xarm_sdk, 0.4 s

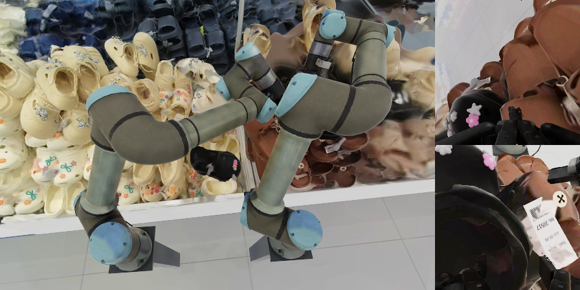R 537 -429 1148, -49 24 -84, 13 97 20, 62. L 422 -350 1172, -36 -62 -70, 35 61 -71, 0. Camera -106 -26 1891, 50 -3 -87, -6 -100 -1
right.set_servo_cartesian([536.9, -429.0, 1148.2, 166.3, -30.4, 179.4])
right.set_gripper_position(605)
left.set_servo_cartesian([422.0, -349.8, 1172.3, -134.5, -0.1, 149.7])
left.set_gripper_position(0)

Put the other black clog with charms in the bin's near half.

right.set_servo_cartesian([531.9, -426.8, 1142.1, 166.4, -30.0, 179.3])
right.set_gripper_position(218)
left.set_servo_cartesian([422.0, -348.9, 1168.3, -134.9, -0.4, 149.8])
left.set_gripper_position(4)
